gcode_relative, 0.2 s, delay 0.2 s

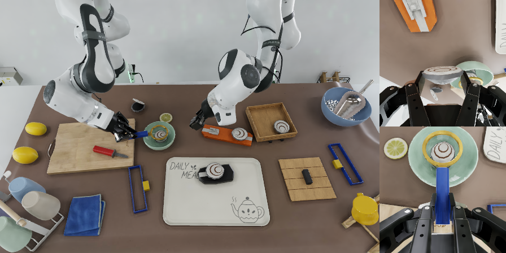R 501 -243 91, -11 56 -82, 98 20 1, 20. L 459 4 117, -22 -43 -88, 90 -45 0, 64. Camera 1044 -44 891, -58 3 -81, 3 100 1

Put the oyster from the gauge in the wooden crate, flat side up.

T1 G91 G1 X0.0 Y0.0 Z0.0 A0.0 B0.0 C0.0 S0.3
T2 G91 G1 X-9.7 Y46.0 Z-2.9 A10.6 B-5.8 C-2.3 S23.3
